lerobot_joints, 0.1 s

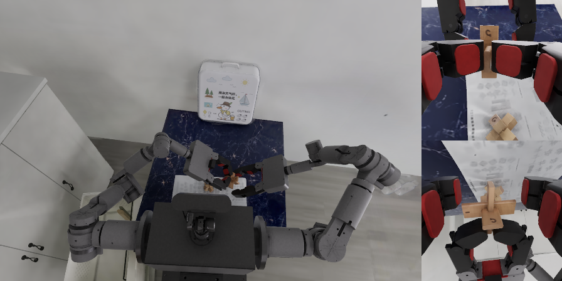R joints 19 59 100 84 -146 -51 -135, 358 -156 93, 0 78 -63, -99 8 10, 106. L joints -131 -95 142 -94 -59 79 29, 363 -124 133, -12 -74 -66, -98 19 -3, 1. Camera -156 -29 1333, 54 2 -84, 4 -100 1
{"right_j1.pos": 18.9, "right_j2.pos": 58.6, "right_j3.pos": 100.4, "right_j4.pos": 84.0, "right_j5.pos": -145.8, "right_j6.pos": -51.3, "right_j7.pos": -134.5, "right_grip.pos": 100, "left_j1.pos": -131.1, "left_j2.pos": -95.2, "left_j3.pos": 141.7, "left_j4.pos": -94.2, "left_j5.pos": -59.1, "left_j6.pos": 78.9, "left_j7.pos": 29.3, "left_grip.pos": 1}

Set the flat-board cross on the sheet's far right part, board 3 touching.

{"right_j1.pos": 17.6, "right_j2.pos": 57.3, "right_j3.pos": 98.0, "right_j4.pos": 82.0, "right_j5.pos": -145.1, "right_j6.pos": -53.8, "right_j7.pos": -136.8, "right_grip.pos": 100, "left_j1.pos": -131.1, "left_j2.pos": -95.2, "left_j3.pos": 141.7, "left_j4.pos": -94.2, "left_j5.pos": -59.1, "left_j6.pos": 78.9, "left_j7.pos": 29.3, "left_grip.pos": 0}
